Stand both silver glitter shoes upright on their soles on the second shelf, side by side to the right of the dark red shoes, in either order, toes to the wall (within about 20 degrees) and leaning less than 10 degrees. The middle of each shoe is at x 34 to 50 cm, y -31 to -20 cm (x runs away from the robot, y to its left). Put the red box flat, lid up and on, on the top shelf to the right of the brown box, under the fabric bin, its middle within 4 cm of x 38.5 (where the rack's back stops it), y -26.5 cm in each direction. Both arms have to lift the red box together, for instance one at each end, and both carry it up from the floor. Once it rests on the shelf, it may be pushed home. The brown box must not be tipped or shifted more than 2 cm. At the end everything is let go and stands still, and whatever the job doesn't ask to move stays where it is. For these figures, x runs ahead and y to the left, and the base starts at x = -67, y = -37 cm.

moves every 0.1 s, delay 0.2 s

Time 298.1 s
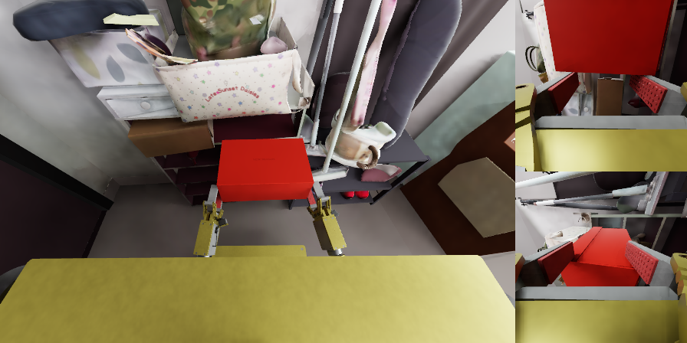C556 R546636330478484596498599516073e628634209 L466636327509482598501598518072e393637204 E500556

R498500499 B500501488
R498500499 B500501485
R498500499 B500501482
R498500499 B500501479
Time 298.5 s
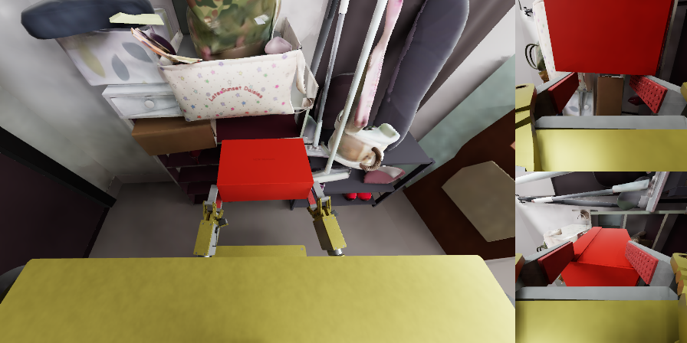C556 R546636331478484596498599516073e628634209 L466636327509482598501598518072e393637204 E500556

R498500499 B500501475
R498500499 B500501473
R498500499 B500501477
R498500499 B500501484
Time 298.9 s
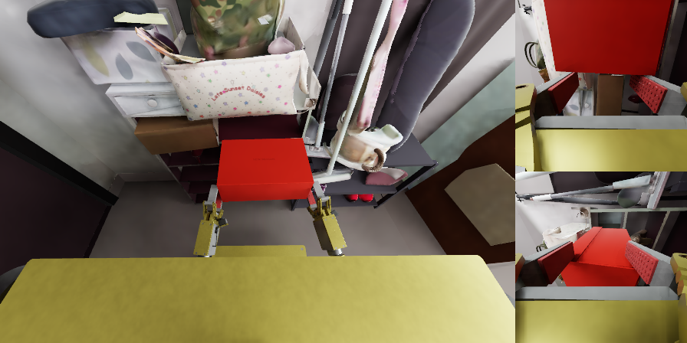C556 R548636329481483597498599516073e628634207 L468636328511482598502598518072e392637206 E500556

R498500499 B500501491
R498500499 B500501494
R498500499 B500501494
R498500499 B500501491
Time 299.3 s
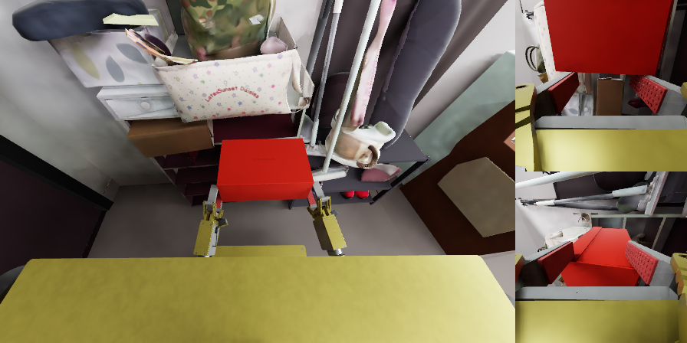C556 R546636331478484596498599516073e628634209 L466636327509482598501598518072e393637204 E500556

R498500499 B500501487
R498500499 B500501484
R498500499 B500501487
R498500499 B500501490
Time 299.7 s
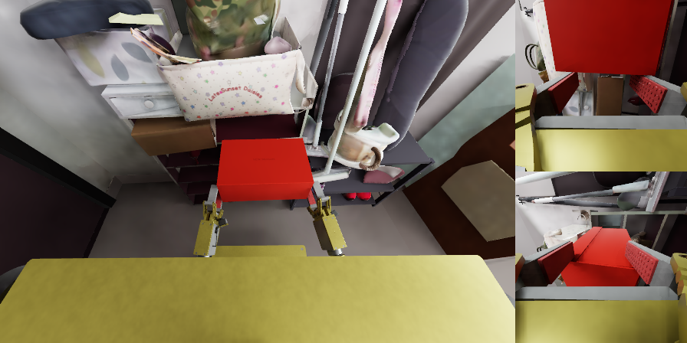C556 R547636330480484597498599516073e628634208 L468636328511482598502598518072e392637206 E500556

R498500499
R498500499
R497500499
R498500499
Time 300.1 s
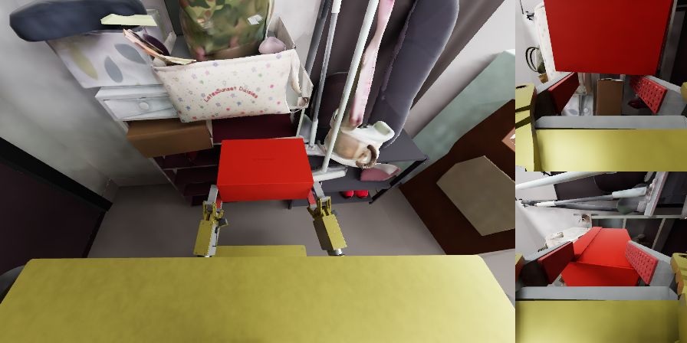C556 R546636330479483596498599516073e628634209 L467636327509482598502598518072e393637205 E500556

R498501499
R498501499
R498500499
R498500499 L502500500
R499498505 L503499504
R499497511 L504497507
R500496512 L504497508500499499500
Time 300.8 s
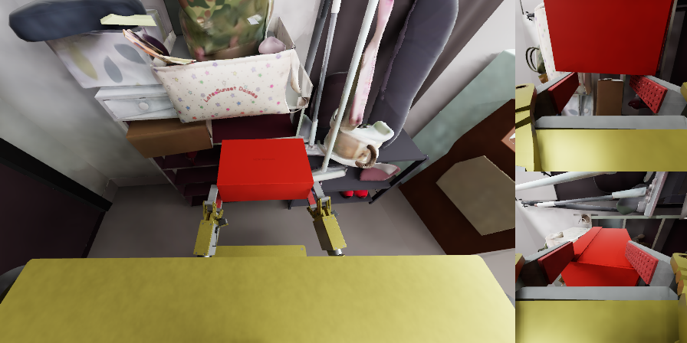C556 R546636331479484596498599516073e628634209 L467636328510482598502598518072e393637205 E500556

R500496512500498502500 L503497509
R499496512500497502500e508502513 L504497509500499500500
R499496512500497502500 L504497509
R499497509 L503497506
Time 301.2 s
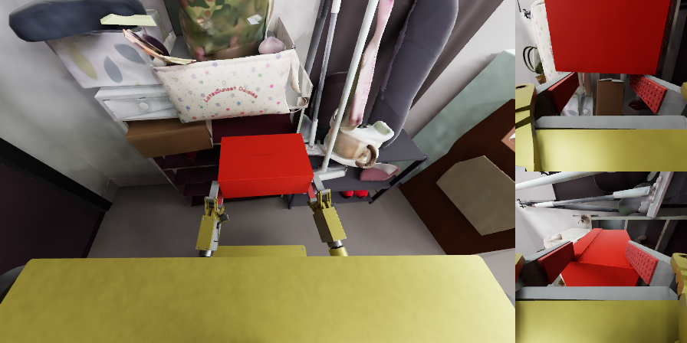C556 R547634338477483596497599516073e629635213 L467635332507482598501598518072e396638206 E500556

R499497509 L503498507500500499500
R499498511 L503499509500499499500
R499498512499498501500 L503498510
R499498512e506501514 L503498510
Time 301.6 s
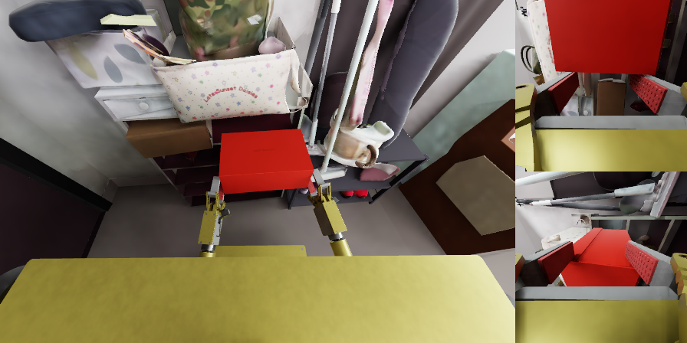C556 R547633343476483596497599516073e631636217 L468634336506482598501598518072e399639208 E500556

R499497511e505502515 L503498509500499500500
R497498510500498502500 L502498508
R498498509 L502499507
R499499504 L502500504
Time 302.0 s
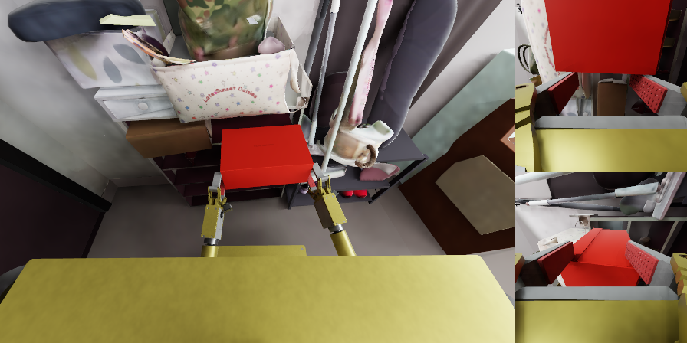C556 R548633347475484595497599516073e632636221 L468633339505482598501598518072e401639210 E500556

R498500503 L502500504
R497500506 L502500505
R498500506 L502500506
R498500505 L502501505
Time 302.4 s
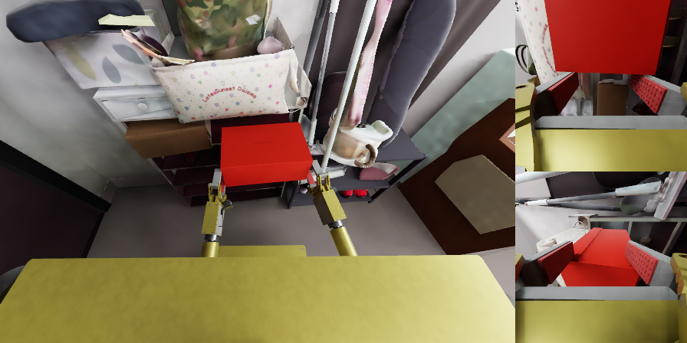C556 R547632350474484595497599516073e632637224 L468633342505482598500598518072e402640211 E500556

R498500505 L502501504
R498500505e504500508 L502500504
R498499504500498501500e504500508 L502500504
R497500503 L502500503500500499500
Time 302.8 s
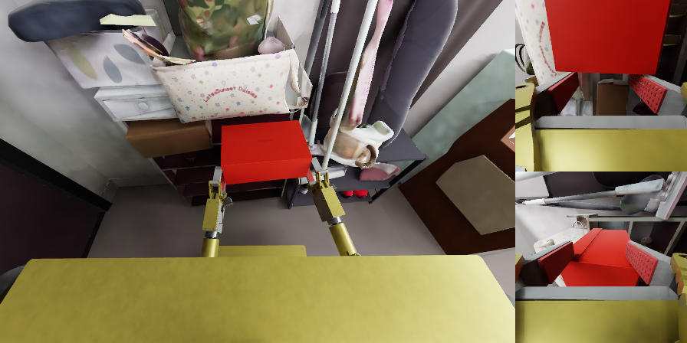C556 R548633352474484595497599516073e632637226 L468633344505482598500598518072e403640213 E500556

R498500503 L502500503
R498500502 L502501503e498502508
R498500502 L502501502e497503508
R498500502 L502500502
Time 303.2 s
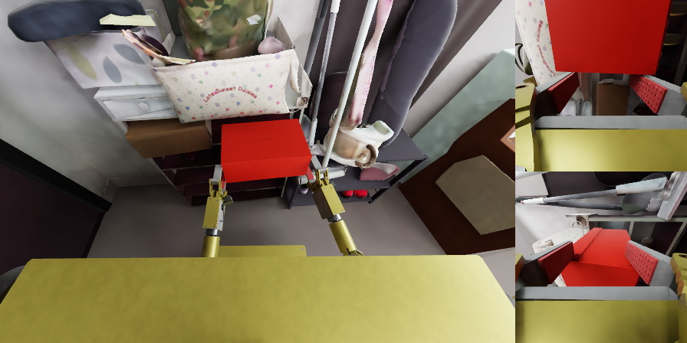C556 R547632354473483595497599517073e632637228 L468633346504482598501598518072e403641214 E500556

R498500501 L502500502
R498500501 L502500501
R498501502 L502500501
R498500502e503500507 L502500502
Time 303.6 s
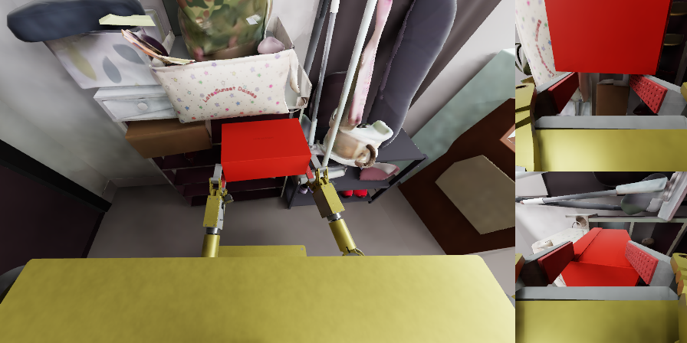C556 R547632355473483595497599517073e633637229 L468633346504482598501598518072e402641216 E500556

R498500502e503500507 L502500502
R497500501 L502500502500500500500
R498500501 L502501502
R498500501 L502500501
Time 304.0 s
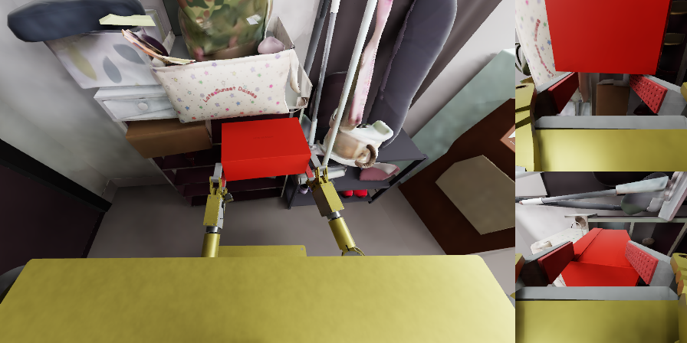C556 R547632356473483595497599516073e633637230 L468633347504482598500598518072e403641216 E500556

R498500501 L502500501
R498500501 L501500502
R498500501
R498500500 L502500500
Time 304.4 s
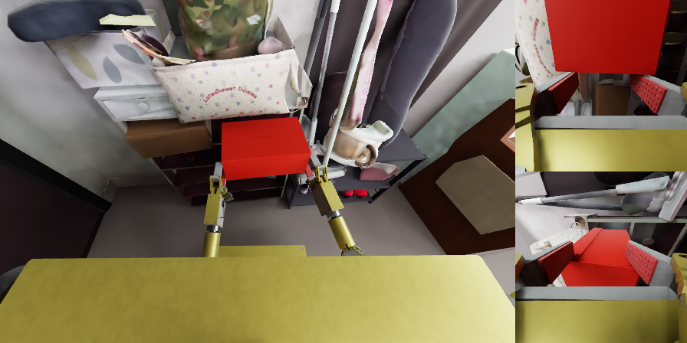C556 R547632357473483595497599516073e633638231 L468633348504482598500598518072e403642217 E500556

R498501499 L502501499
R498501499 L502501499
R498500499 L502500500
R498500499 L502500500
L502500499
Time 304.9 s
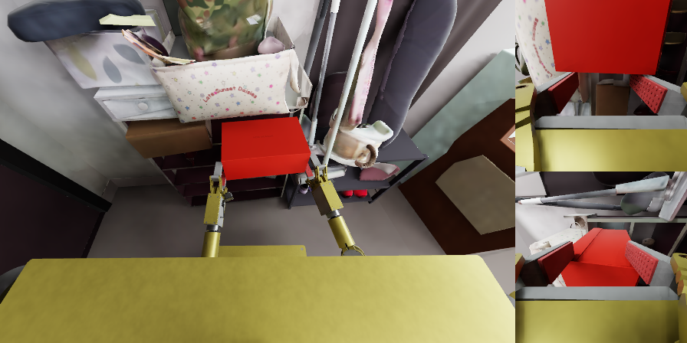C556 R547633357473483595497599516073e633638231 L468633348504482598500598518072e403642217 E500556

R498500499 L502500499
R498500499 L502501500e499501505
L502501500e499501505
L502500499
L502500499
R498500499 L502500500
R498500499 L502500500
